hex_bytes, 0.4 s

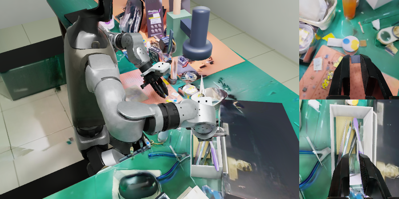R 147 629 538, 20 89 42, 98 -17 -11, 13. L 44 668 772, 55 72 -42, -60 0 -80, 13. Camera 731, -1 67 74, 100 2 0

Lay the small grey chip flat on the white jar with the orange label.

800800800800800800D848497F98238298197EEE9A
